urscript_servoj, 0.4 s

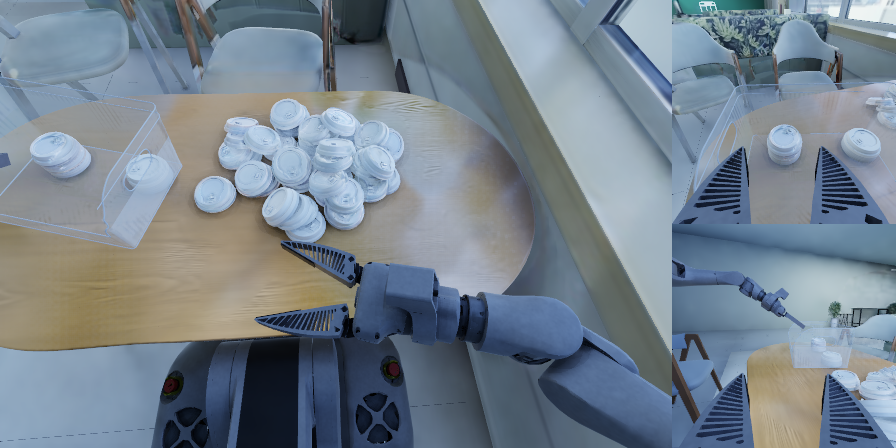R joints -71 -68 -40 -103 50 26 40, 397 -26 120, 27 96 -10, 96 -27 0, 101. L joints 77 71 -10 -93 -59 36 -21, 630 473 140, 79 -22 -58, -27 -96 -1, 93. Camera 254 -87 545, 48 -5 -88, -6 -100 3
servoj([-1.2349, -1.1848, -0.7044, -1.8006, 0.8687, 0.4558, 0.7045]) # right
rq_move(41) # right
servoj([1.3475, 1.2327, -0.1682, -1.6236, -1.0233, 0.6299, -0.3607]) # left
rq_move(56) # left

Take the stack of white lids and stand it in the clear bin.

rq_move(40) # right
servoj([1.3854, 1.2329, -0.2069, -1.6438, -1.0298, 0.6525, -0.3565]) # left
rq_move(52) # left
